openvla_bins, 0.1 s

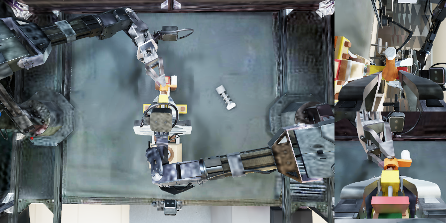R -11 -27 530, 1 -86 51, 100 0 -2, 27. L -14 -82 537, 50 87 2, 6 -1 -100, 25. Camera 700, -2 -4 -100

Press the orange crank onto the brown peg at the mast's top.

128 128 128 128 128 128 0 129 125 127 128 127 126 0
